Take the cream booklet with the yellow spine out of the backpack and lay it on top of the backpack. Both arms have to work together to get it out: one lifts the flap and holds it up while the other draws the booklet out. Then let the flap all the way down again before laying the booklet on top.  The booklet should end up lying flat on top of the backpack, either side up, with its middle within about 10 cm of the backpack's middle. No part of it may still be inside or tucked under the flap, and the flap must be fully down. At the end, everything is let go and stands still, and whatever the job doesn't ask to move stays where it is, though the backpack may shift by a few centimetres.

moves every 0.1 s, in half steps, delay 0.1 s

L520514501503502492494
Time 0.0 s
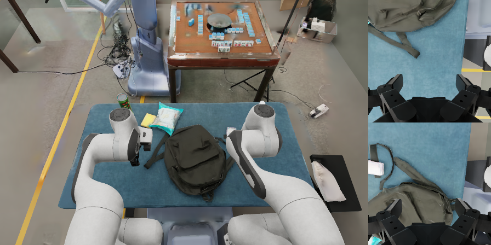C558 R569731356500600500506500400085e576647238 L448730350500600500503500400085e450647232

L540530503507506486494
L566546502509510479489
L582562497512512473494
L579564493512512471495
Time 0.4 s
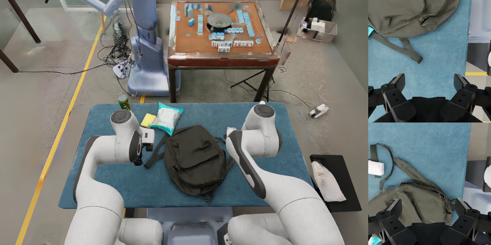C558 R569731356500600500506500400085e576647238 L453733352505600503501503400076e449647232

L579564493512512471495
L579564491512512469495
L583564491514512467495
L563550492510510475500
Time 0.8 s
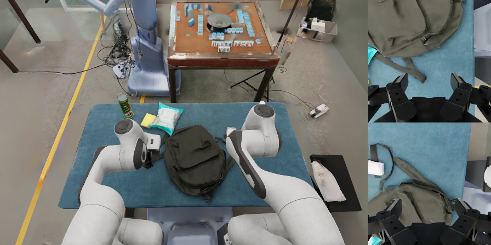C558 R569731356500600500506500400085e576647238 L464741352518598509496510401068e445647232

L563552490510510477494
L567552492512510475495
L578560495512512471500
L559552494508510476500
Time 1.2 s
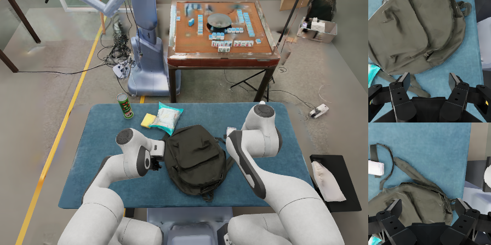C558 R569731356500600500506500400085e576647238 L474747352531594514493517402063e440647233

L559560492508510476495
L561564494508510474495
L569570494510512473500
L573580489510514473495
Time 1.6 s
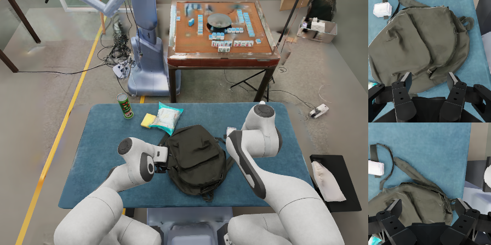C558 R569731356500600500506500400085e576647238 L484753352545588518491525404058e433646239

L573584485510514473495e461476640
L563580484510512477495e475478641
L556582478511514479500
L554582475514514477500
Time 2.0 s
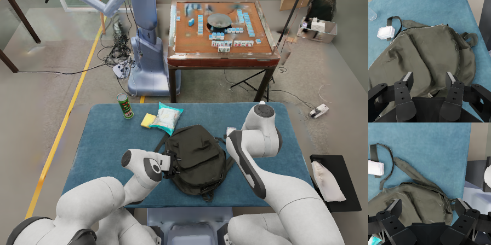C558 R569731356500600500506500400085e576647238 L496762349561577521490534406052e425644255

L545566485511512481500
L545566483514512477500e567482605
L547570481516514473500
L537562486513512479500
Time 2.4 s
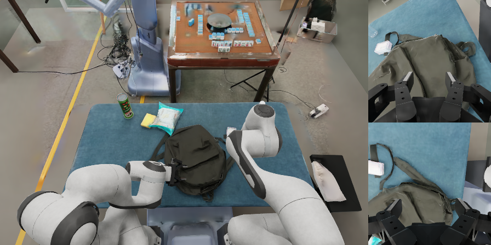C558 R569731356500600500506500400085e576647238 L504771343573565521489541409052e425643269

L527566488513510483494
L523564487513508487494
L525558488511508487495
L519556487511506489500
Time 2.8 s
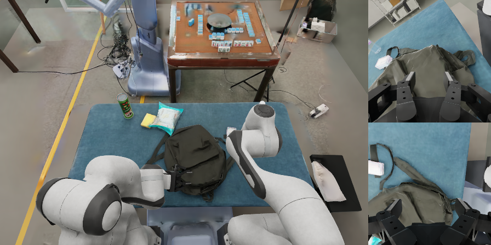C558 R569731356500600500506500400085e576647238 L509777339583552521491549413046e437641279

L510548493506504494500
L506544494506504496500
L504538496506502498500
L506532498506502496500
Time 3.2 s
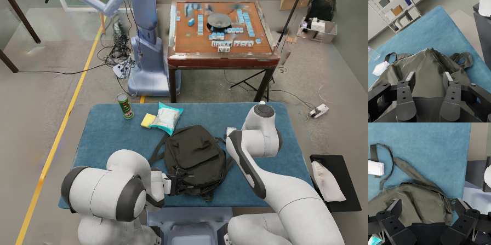C558 R569731356500600500506500400085e576647238 L512781336586547519491552415046e451641285

L506530498506502496500
L506530496506502496500
L506532496506502496500
L506532496506502498500
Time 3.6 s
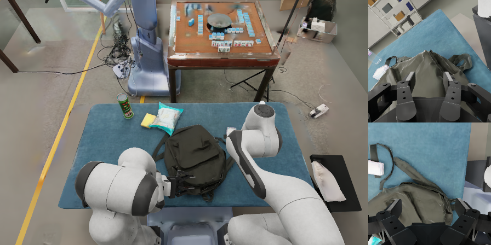C558 R569731356500600500506500400085e576647238 L514783335589542519492554416046e459643289

L504528498
L500526500
L498520506
L495514508
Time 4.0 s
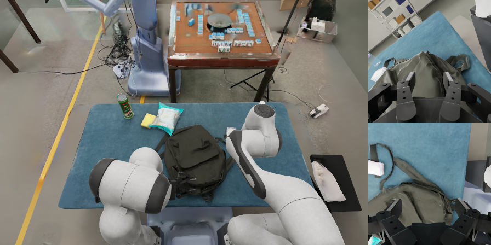C558 R569731356500600500506500400085e576647238 L515785334589541518492555417046e466644291

L495510510
L495510508
L498512506
L498512502
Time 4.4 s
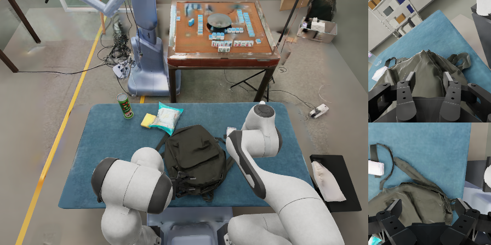C558 R569731356500600500506500400085e576647238 L514785335589541520492556417046e467645291

L500510500
L500504500
hold
L502496500
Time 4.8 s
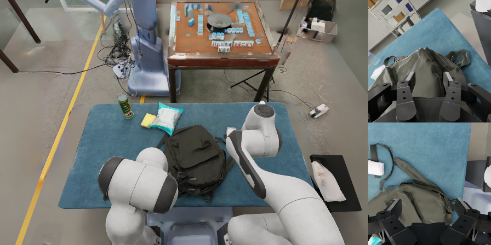C558 R569731356500600500506500400085e576647238 L514787335589542519491556418046e471646292

L502494500
L500496500
L500496500
L500496500
L500496500
L500496500
L500496500
L506506502
L514516505
L516526507
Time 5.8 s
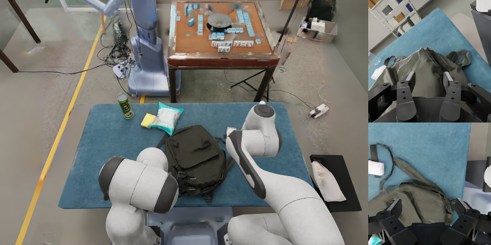C558 R569731356500600500506500400085e576647238 L515787335589541520492556418046e472646292

L516536505
L510544505e595544516
L504540504498504504500e588540510
L504538502498504506500
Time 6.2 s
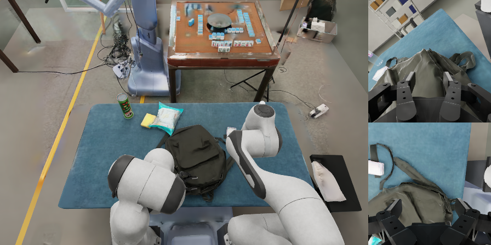C558 R569731356500600500506500400085e576647238 L517788336589539521494557418046e477648293

L506538502496504506500
L508534505496502504500e578540497
L512532503496502504500e580542495
L510532499494502504500
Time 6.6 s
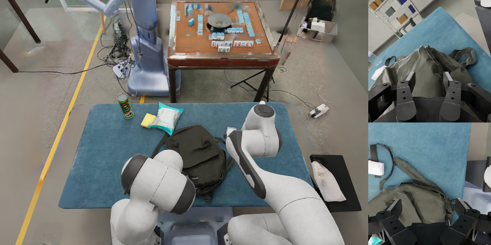C558 R569731356500600500506500400085e576647238 L518791337589539521494558419046e484652294

L506528498494504506500
L500522500494502504500
L498516504494500504500
L498512504494500502500
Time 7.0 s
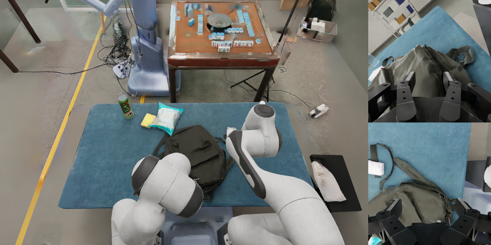C558 R569731356500600500506500400085e576647238 L519793336589540520492559419046e490655293

L500512502492500501500
L500512500494500502500
L500510498
L500508498
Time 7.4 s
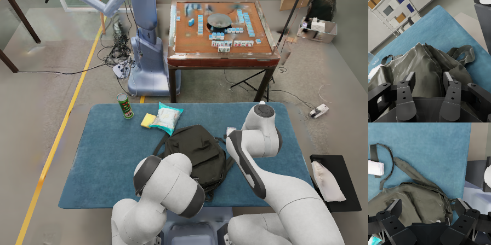C558 R569731356500600500506500400085e576647238 L519794337589541520492557418046e491656293

hold
hold
hold
hold
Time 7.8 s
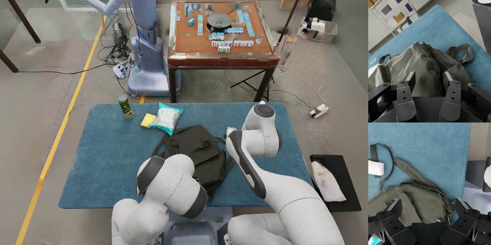C558 R569731356500600500506500400085e576647238 L519795337589542519492556417046e493657293

L500498500500500500460
L500498500500500500460
L500498500500500500460
L500498500500500500466
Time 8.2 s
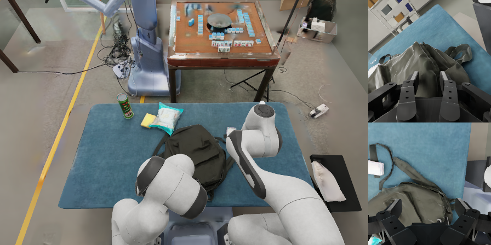C558 R569731356500600500506500400085e576647238 L519795337589542519492556417034e493657293

L500498500500500500467
L500498500500500500467
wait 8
R504506498498508502500 L498488500490500493490
R508514499496514504500 L498476502479502489490
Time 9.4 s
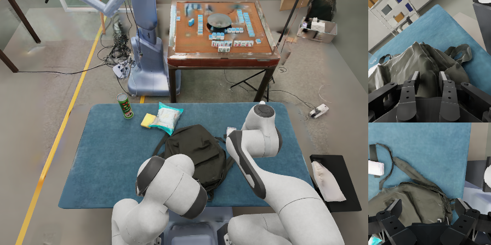C558 R569731356500600500506500400085e576647238 L519795337589542519492556417032e493657293

R514524497494526506491 L496464504467502482490
R518534493491534509491 L494452506459502475490e476496527
R521546491489542513488 L491446509458502473490e472496534
R520554493487548515500 L489440511456502471490
